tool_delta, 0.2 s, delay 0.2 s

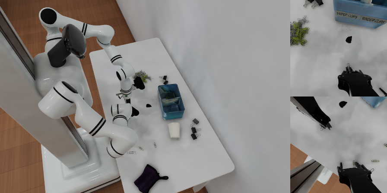R -125 1074 467, -4 100 3, 83 5 -56, 62. L -105 1063 665, -1 100 0, 34 0 -94, 8. Camera 1088, 0 82 58, 100 0 0

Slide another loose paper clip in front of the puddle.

R500500500500500500501 L503499484500500500492
